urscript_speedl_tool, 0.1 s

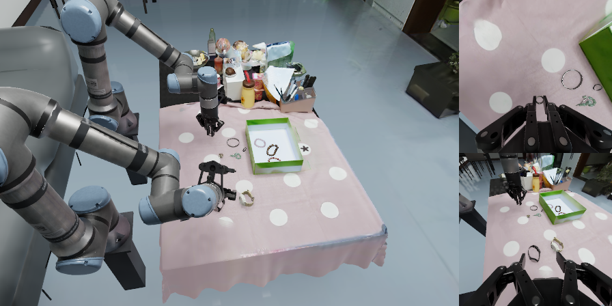R -39 831 615, 12 74 66, 98 0 -17, 71. L -85 940 1021, 0 100 0, 88 0 -47, 20. Camera 996, 0 72 69, 100 0 0

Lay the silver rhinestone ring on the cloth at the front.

speedl(in_tool([0.000, 0.000, 0.000, 0.00, 0.00, 0.00]), a=5) # right
rq_move(49) # right
speedl(in_tool([-0.009, -0.110, 0.042, 0.00, 0.00, 0.72]), a=5) # left
rq_move(233) # left
